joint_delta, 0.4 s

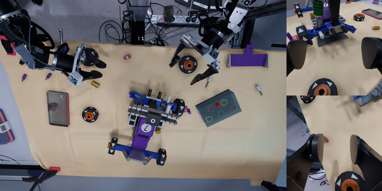R joints -8 53 -19 99 54 43 -20, 231 -152 110, 31 82 -48, 83 -48 -29, 42. L joints 34 -36 2 110 -18 -22 -18, 229 137 145, 79 -61 -3, -61 -79 0, 89. Camera 120 12 679, 34 -2 -94, -2 100 -2

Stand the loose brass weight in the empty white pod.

R924450197403604418027499
